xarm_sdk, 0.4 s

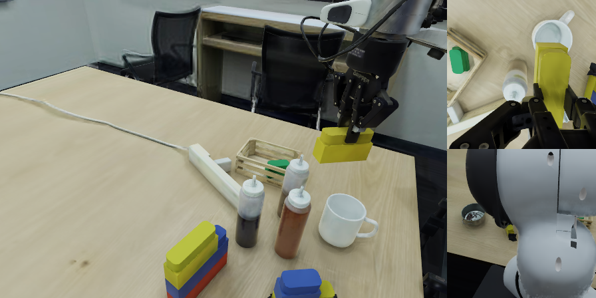R 427 133 254, 0 0 -100, -75 67 0, 26. Camera 353 608 494, 49 -67 -56, -79 -61 5
arm.set_servo_cartesian([427.4, 132.5, 254.5, 179.9, 0.3, -131.8])
arm.set_gripper_position(250)

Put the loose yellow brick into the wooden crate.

arm.set_servo_cartesian([536.6, 77.8, 261.6, 179.8, -0.3, -130.7])
arm.set_gripper_position(3)
